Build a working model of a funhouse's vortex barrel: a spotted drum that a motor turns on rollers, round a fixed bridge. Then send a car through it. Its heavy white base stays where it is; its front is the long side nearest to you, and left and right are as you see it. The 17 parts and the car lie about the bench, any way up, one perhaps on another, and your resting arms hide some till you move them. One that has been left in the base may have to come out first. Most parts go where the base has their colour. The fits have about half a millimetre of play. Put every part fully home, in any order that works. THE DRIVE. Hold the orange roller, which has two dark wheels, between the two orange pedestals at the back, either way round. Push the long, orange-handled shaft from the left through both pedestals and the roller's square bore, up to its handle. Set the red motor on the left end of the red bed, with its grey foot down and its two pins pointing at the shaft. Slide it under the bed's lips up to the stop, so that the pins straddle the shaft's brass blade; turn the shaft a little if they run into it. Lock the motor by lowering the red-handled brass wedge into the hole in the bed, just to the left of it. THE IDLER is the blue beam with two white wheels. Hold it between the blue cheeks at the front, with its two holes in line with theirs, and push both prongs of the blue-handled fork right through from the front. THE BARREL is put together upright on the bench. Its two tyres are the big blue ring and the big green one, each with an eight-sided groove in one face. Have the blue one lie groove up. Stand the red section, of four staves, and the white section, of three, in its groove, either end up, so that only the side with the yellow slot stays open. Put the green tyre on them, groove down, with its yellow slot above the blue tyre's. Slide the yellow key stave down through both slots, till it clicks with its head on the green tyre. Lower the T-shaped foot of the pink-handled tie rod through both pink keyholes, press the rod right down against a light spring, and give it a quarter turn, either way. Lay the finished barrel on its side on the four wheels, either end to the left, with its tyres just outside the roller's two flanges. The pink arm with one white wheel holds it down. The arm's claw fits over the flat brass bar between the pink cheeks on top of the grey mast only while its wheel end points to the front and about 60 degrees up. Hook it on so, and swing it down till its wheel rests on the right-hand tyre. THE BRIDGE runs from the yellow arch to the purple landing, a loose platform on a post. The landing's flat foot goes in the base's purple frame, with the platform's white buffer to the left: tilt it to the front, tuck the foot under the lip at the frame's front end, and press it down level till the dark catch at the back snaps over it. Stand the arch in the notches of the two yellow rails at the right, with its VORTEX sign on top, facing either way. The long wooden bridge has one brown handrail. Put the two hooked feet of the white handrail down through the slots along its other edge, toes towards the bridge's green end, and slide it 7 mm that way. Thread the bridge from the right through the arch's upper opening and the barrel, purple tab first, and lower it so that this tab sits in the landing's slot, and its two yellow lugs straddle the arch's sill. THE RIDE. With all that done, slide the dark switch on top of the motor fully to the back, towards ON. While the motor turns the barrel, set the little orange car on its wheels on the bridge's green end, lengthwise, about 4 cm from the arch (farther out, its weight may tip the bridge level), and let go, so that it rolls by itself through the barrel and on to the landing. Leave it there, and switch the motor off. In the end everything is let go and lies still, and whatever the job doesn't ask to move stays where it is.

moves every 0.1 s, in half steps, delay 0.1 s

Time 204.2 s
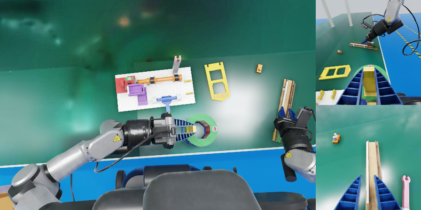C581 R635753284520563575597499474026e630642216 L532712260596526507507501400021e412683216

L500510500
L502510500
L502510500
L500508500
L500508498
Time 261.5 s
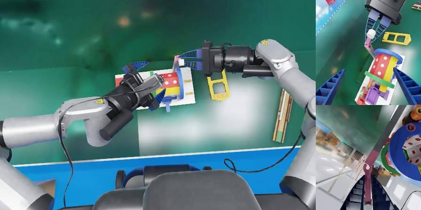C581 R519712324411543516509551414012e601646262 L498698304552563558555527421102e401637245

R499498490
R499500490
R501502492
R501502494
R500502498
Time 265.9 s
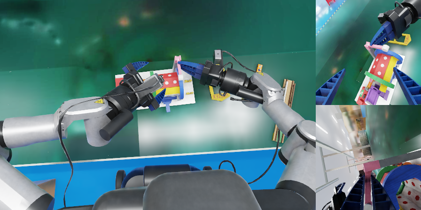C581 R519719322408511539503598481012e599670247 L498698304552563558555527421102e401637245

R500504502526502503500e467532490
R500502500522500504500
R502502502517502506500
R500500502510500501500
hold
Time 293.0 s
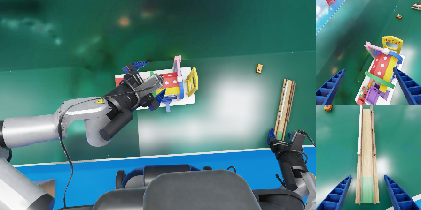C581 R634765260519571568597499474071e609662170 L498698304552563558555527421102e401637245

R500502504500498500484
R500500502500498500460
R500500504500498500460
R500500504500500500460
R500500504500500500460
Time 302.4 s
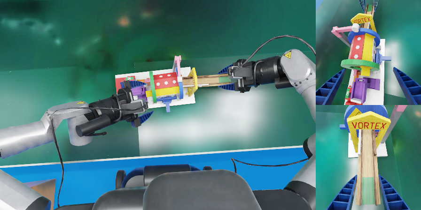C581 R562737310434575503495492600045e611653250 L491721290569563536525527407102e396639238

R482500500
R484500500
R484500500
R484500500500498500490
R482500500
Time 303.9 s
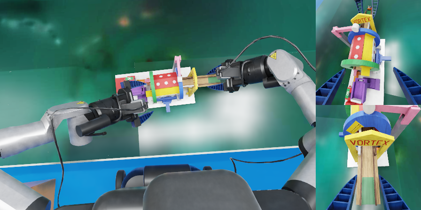C581 R551738310434575501492492599045e608654252 L491721290569563536525527407102e396639238

R484498500500496500490
R484500500498496500490
R484500500
R486498501496500500490
R484498498494500499490
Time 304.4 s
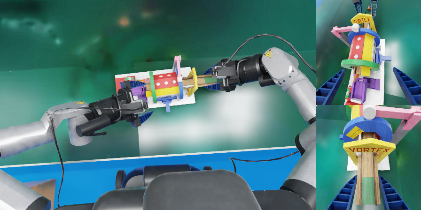C581 R548738310434575498490494599045e607655253 L491721290569563536525527407102e396639238

R482498500
R484500500496498500490
R488500499
R488500501496500500490
R488502499494500499490
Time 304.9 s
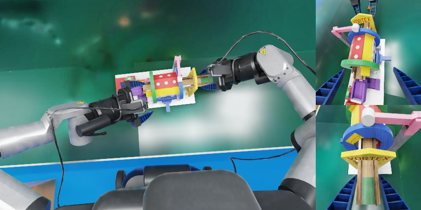C581 R544737310434575495490498599045e604655256 L491721290569563536525527407102e396639238

R486500499
R490500499
R494500499
R496500500
hold
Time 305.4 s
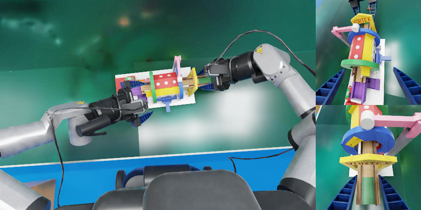C581 R542738310434575493490500599045e602655257 L491721290569563536525527407102e396639238

hold
R500500502
R502500502
R504502502
R504504500500500502490
R502506500500500504490
R502508500499500506490
R502508500499502506490
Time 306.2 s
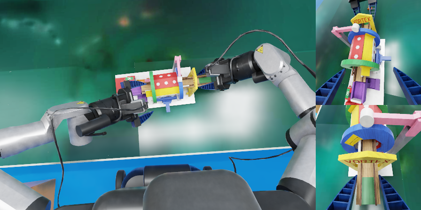C581 R543739310433574493489499599045e601656257 L491721290569563536525527407102e396639238

R500508500497502506490
R498506498
R496504500500502500490
R494502501500500496490
R498502498501500494490
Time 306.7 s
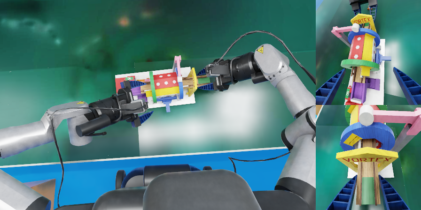C581 R542740310432573493490500599045e600658257 L491721290569563536525527407102e396639238

R502502500503500494490
R506502501503500494490
R510504501
R510502501
R508502501
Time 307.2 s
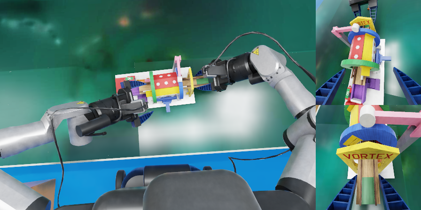C581 R541741310434575493489499599045e600657257 L491721290569563536525527407102e396639238

R508502501
R508500501
R508500501
R510500501
R510502501
R508502501
R508500501
R508500501
R508502501
R508502501
R508500501
R508500501
R508502501
R508502501
R508500501
R508500501
R508502501
R508502501
R508500501
R508500501
R508502501
R508502501
R510500501
R512500501
R514498503498500500490
R516498504
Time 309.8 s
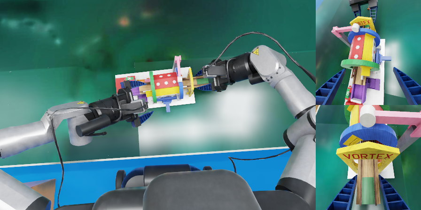C581 R542741309434575493489500599045e600657257 L491721290569563536525527407102e396639238

R508498505498502498490
R500496502
R498496500
R500498500500500496490
hold
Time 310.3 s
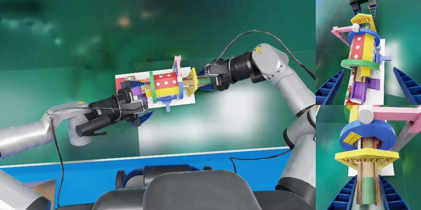C581 R542741310435576492490501599045e600657258 L491721290569563536525527407102e396639238

R506496503
R508498503
R506498503
R506500503
R508500503
R508498503
R508498503
R508500503
R508500503
R508498503
R506498503
R506498503
R508500503
R508500503
R508498503
R506498503
R506498503
R506498503
R506498503
R506498503
R506498503
R506500503
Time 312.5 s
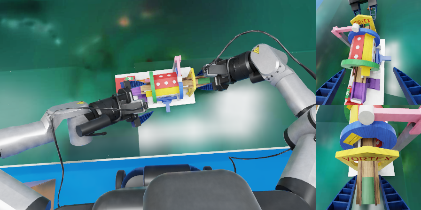C581 R542740310436576492489501599045e600656258 L491721290569563536525527407102e396639238

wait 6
R498500500
hold
R496500500
R494500499
R494502499
R496502500
R496502500500498498490
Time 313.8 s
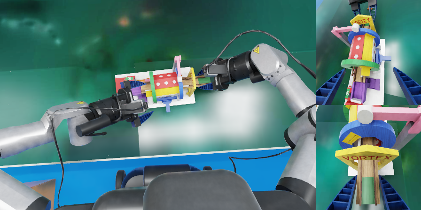C581 R543740310436577493490501599045e600656258 L491721290569563536525527407102e396639238

R496504500500498496490
R496504500
R496504498500500496490
R496504498
hold
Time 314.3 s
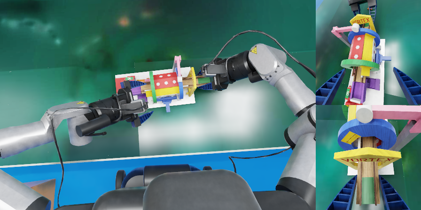C581 R542741310438578493489501599045e600656258 L491721290569563536525527407102e396639238

hold
hold
hold
R500500500500500500522
R500500500500500500522
R500500500500500500518
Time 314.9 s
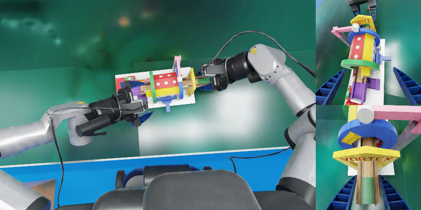C581 R542741310438578493489501599063e600655258 L491721290569563536525527407102e396639238

hold
R508492501
R514482501
R528466503
R534452504
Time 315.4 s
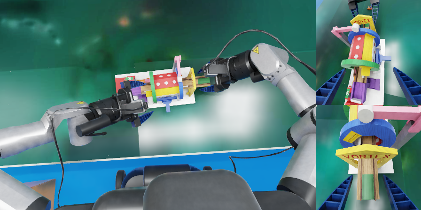C581 R545738310439579492489501599065e602653258 L491721290569563536525527407102e396639238

R538450506
R534454506
R520474504
R506492503
hold
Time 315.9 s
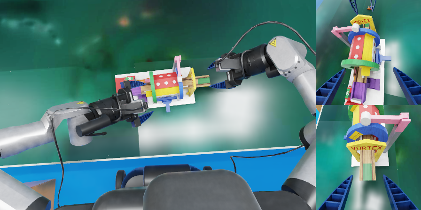C581 R552729311439579493490501599065e608648255 L491721290569563536525527407102e396639238

hold
R509506487500512502500
R520512478502526502500
R542524460500540500500
R547526451500548502500
R556532448502552502500
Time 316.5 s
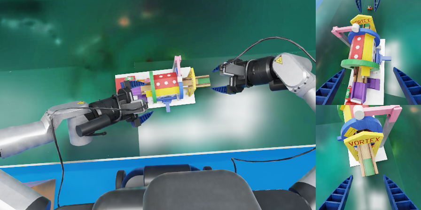C581 R558732307438577513518498598065e618645244 L491721290569563536525527407102e396639238

R560534448502556502500
R561534454500558502500
R562536460500556502500
R551530473500544502500
R540524480498534500500
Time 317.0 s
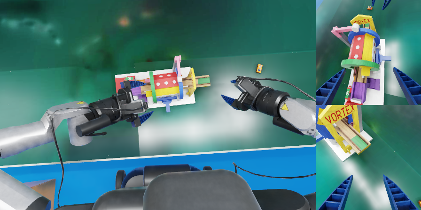C581 R573739300451575544564497577065e628637230 L491721290569563536525527407102e396639238

R533520491500530500500
R533516495502528500500e496480520
R528514505502530504500e491486525
R535516508500528498500e492492521
R551524513500540498500
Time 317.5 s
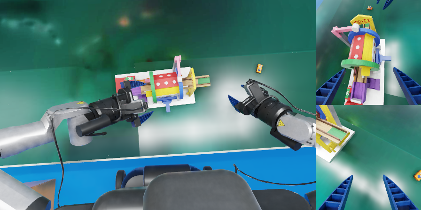C581 R583743302465574558584497554065e627633234 L491721290569563536525527407102e396639238

R558530526502552502500
R561532537502556504500
R565532549504556502500
R566532559504556502500
R562530563504554502500
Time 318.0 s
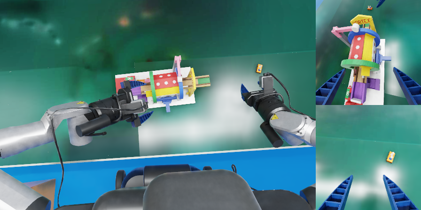C581 R602751312498572569600498504065e623638240 L491721290569563536525527407102e396639238

R559526567504550502500
R546522555504540502500
R537516548504530500500
R515510528502516500500
R497502512
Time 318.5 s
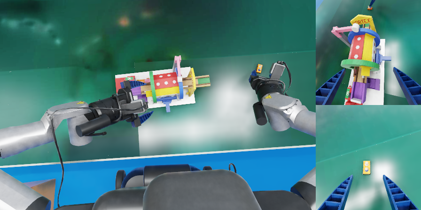C581 R615755324520571568596499472065e617645247 L491721290569563536525527407102e396639238

R492502501e503506494
R492502499e503506492
R494506495
R496506496
R498504498
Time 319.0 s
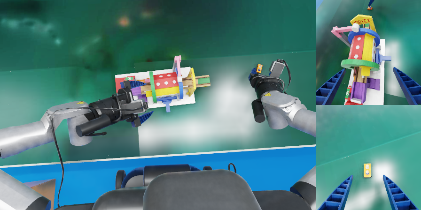C581 R614755325521570568596500471065e617647247 L491721290569563536525527407102e396639238

R498504498
R498504498
R496504498
R496504498
R496504498
R496504498
R496504498
R496502498
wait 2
R501512510500498500489
R504524521500496502489
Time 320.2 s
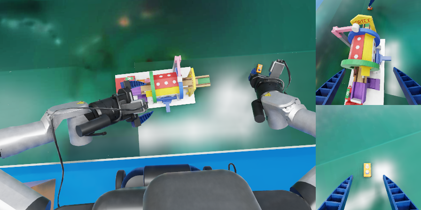C581 R614756325521570568596500471063e616647247 L491721290569563536525527407102e396639238

R507528527500498500486
R511528527500498500491
R505526525500498500495
R510522521
R505516515
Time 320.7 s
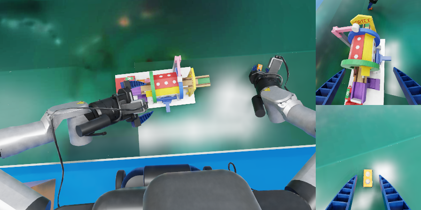C581 R616762332519570568596500474047e612653249 L491721290569563536525527407102e396639238

R503510508
R502506504500500500484
R500502502500500500484
R500500500500500500461
R500500500500500500468
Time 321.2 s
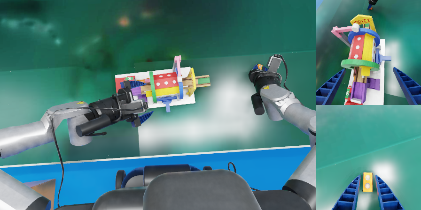C581 R616764333519570568596500473026e610656250 L491721290569563536525527407102e396639238

R500500500500500500481
R500500500500500500482
R500500500500500500482
hold
R498486500 L495486506494490501474
R496472500500498500490 L489472513485480505474
R488452499500486500490 L486458523479468506460
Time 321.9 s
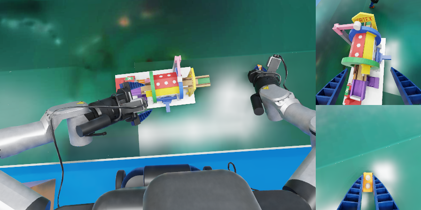C581 R614762332518571568597500474019e611653249 L489719291565566538532522408078e396636239

R480438496500478498490 L481456526475460509472
R459434490500466498490 L481460528473456509460
R441432486500454498490 L481464530473454509471
R436438481498448500490 L481478528471454511484
R432440481498446500490 L485484529471454511500
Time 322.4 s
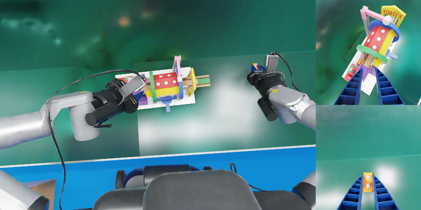C581 R601748329494572569599499510019e619641245 L482712297540582540568502426024e401628245

R429444483500444498490 L483494532471452511500
R427448482500442498490 L483502532471452509500
R432454481500444498490 L481512530469452509500
R432458481500444498490 L479520530469452511500
R430462481498446500490 L481530530469452511500
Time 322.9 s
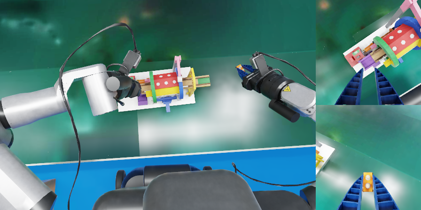C581 R580736322459573555579498561019e623634242 L476715304515595526594494465023e412628255

R433464483498446500490 L481538528469452511500
R431466483500444498490 L481552526471454509500
R421468486500442500490 L483562524473458509500
R419472485500442500490 L484568514477468508500
R421476486500444500490 L491568509483476506500
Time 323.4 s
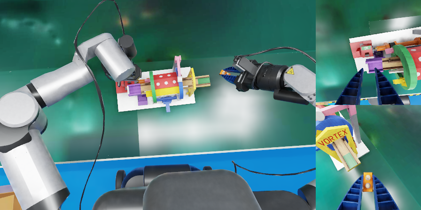C581 R563730316440575528542500591019e620635246 L471726311502600506600498502023e426635264

R423482486500444500490 L494556503492486503500
R423488488500446500490 L498544498
R437500491502456500490 L498524498
R450510493502466500490 L502508496e504514498
R472520495500480498490
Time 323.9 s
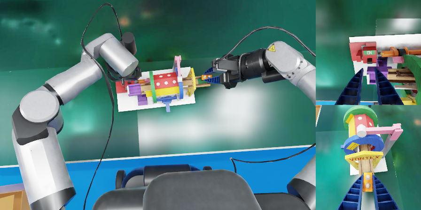C581 R545728310434575496493500600019e609641258 L469737312499600501599501511023e432642265

R482522500500488498490 L504502498
R494514499e485522505
R498504502e496514498
hold
hold
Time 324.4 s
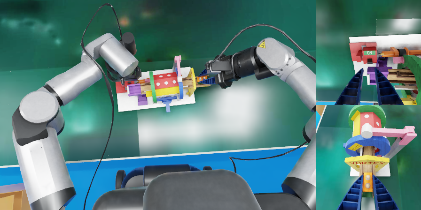C581 R543731310435576492488500599019e604645260 L470737312500600501599500511023e432643265

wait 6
R500502498500500500508 L500514500
R500504498 L500530498
R500506500 L502540498
R500506500 L500546498
R500508500 L498540498
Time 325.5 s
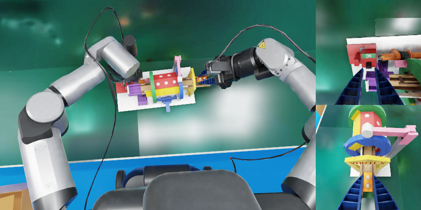C581 R542732310435575492488500599020e604645260 L470743312500600501599500511023e434646265

R500508500 L498532496
R500506500 L498522500
R502506500 L498516500
R502504502 L498508500
hold
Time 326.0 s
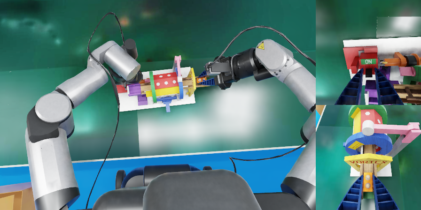C581 R543734310435576492488500599020e603646260 L470749311500600500599500511023e437650264

L500502500498500500495
L500502500498500500495
L500500498500498500495
L500500498500500500495
L498500500500500500495
